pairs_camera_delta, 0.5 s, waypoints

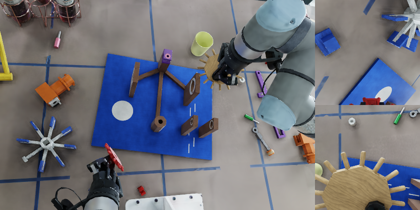R 189 -96 755, -17 27 95, 4 96 -26, 10. L -141 168 703, -9 -37 93, -47 -80 -36, 22. Camera 850, 20 -33 -92

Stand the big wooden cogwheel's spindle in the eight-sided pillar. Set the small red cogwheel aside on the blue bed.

R: position x=-122 y=+116 z=-61 rotation rx=-1.7 ry=-27.7 rz=-37.3 grip=-10 | L: position x=+31 y=+41 z=+54 rotation rx=+4.9 ry=+32.6 rz=-25.8 grip=-22
